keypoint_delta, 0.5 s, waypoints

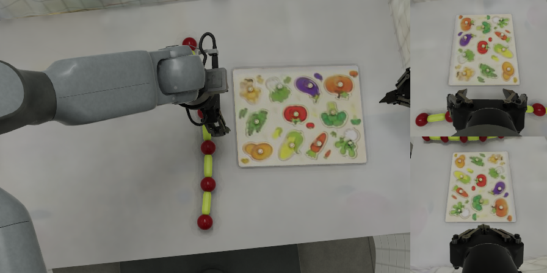R 390 1128 292, -38 92 -2, -4 0 100, 0. L 49 1133 273, 37 93 2, 5 1 -100, 89. Camera 1217, 0 98 19, 100 0 0

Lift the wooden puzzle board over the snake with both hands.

done
